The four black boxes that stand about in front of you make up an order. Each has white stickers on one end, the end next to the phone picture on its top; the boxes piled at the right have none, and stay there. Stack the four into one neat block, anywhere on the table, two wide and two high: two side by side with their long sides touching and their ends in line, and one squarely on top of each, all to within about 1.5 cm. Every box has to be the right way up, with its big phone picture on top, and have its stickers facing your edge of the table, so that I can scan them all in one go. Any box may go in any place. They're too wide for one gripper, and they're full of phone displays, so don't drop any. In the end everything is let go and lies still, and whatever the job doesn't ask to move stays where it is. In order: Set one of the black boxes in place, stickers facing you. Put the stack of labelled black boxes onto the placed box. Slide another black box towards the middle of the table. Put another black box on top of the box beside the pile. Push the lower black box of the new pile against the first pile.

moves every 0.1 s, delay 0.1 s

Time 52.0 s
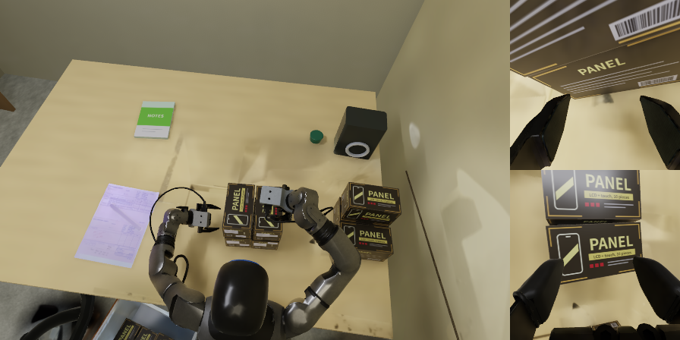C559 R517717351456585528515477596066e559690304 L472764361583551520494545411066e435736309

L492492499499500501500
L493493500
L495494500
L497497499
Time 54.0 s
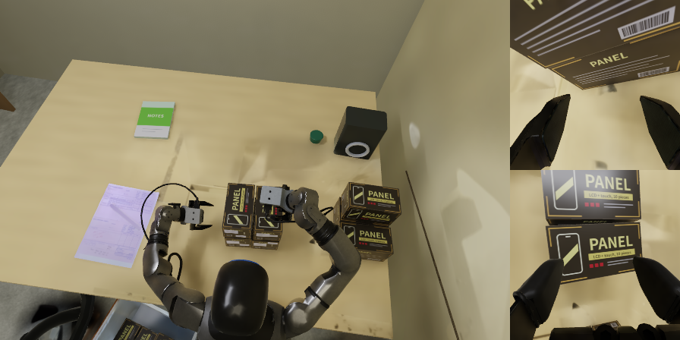C559 R517717352456585528515477596066e559690304 L467759361582553521494545411066e432733308

hold
hold
hold
hold
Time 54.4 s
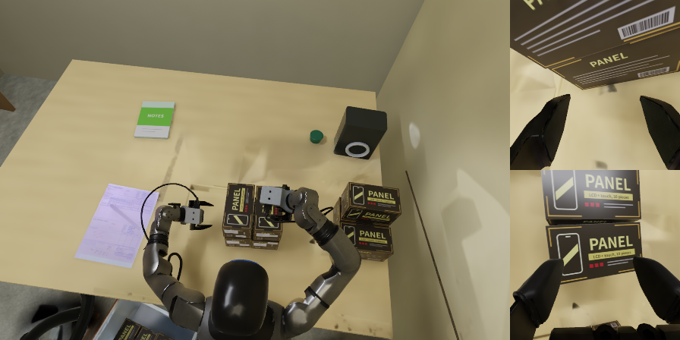C559 R517717352456585528515477596066e559690304 L467759361582553521494545411066e432733308

done
